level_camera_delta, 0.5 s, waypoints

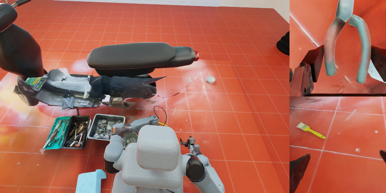R 402 1279 355, -16 58 80, 98 0 19, 101. L 131 1444 438, 13 99 -11, -65 0 -76, 62. Camera 1512, 0 84 54, 100 -1 0

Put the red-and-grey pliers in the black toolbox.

L489464496499498501459
